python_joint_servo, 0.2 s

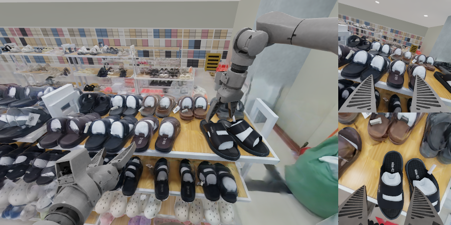R joints 35 -43 -102 -71 161 -79 -61, 436 -217 136, 12 4 -99, 30 -96 -1, 119. L joints 147 25 -5 -166 -31 7 22, 235 204 143, 96 -7 -28, 1 -97 26, 105. Base. Camera -100 26 515, 84 0 -55, 0 -100 0
right.servo_j([0.605, -0.746, -1.783, -1.239, 2.817, -1.371, -1.066])
right.gripper.move(0.119)
left.servo_j([2.566, 0.437, -0.088, -2.890, -0.532, 0.129, 0.388])
left.gripper.move(0.105)
base.move(0.000, 0.000, 0.000)

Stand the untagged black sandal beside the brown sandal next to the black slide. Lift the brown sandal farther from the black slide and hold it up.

left.servo_j([2.431, 0.503, -0.022, -2.857, -0.517, 0.187, 0.445])
base.move(0.000, 0.000, -0.001)
